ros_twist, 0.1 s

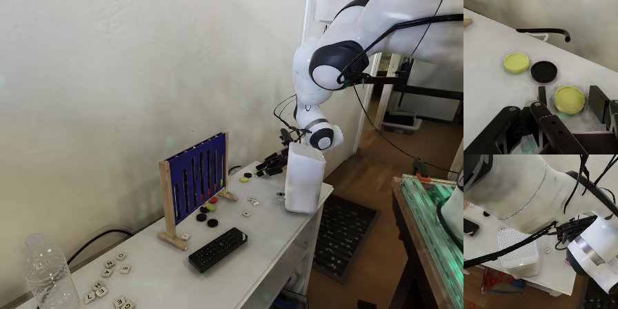R 552 -346 14, 83 27 -50, 31 -95 0, 49. Camera 336 571 515, 31 -85 -42, -94 -35 0

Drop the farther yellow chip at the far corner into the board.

twist: {linear: {x: 0.000, y: 0.000, z: 0.000}, angular: {x: 0.00, y: 0.00, z: 0.00}}
gripper: {position: 0.048}
